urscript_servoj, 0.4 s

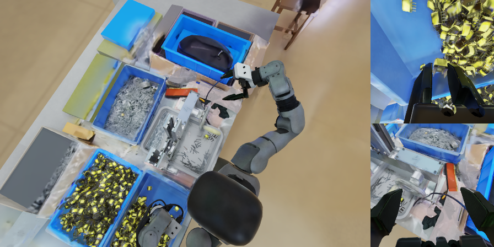R joints 38 -67 -83 -4 43 43 86, 173 -341 263, 68 43 -59, 52 -85 -3, 82. L joints -87 94 -76 -46 18 -37 -79, 168 174 110, 17 14 -98, 18 97 17, 19. Camera 146 -6 853, 13 -23 -96, -86 -50 0
servoj([0.6571, -1.1746, -1.4407, -0.0774, 0.7592, 0.7519, 1.5000]) # right
rq_move(0) # right
servoj([-1.5111, 1.6409, -1.3215, -0.8076, 0.3141, -0.6387, -1.3865]) # left
rq_move(196) # left

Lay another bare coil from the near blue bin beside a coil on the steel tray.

servoj([-1.5428, 1.5507, -1.2957, -0.8156, 0.2524, -0.5665, -1.3843]) # left
rq_move(218) # left
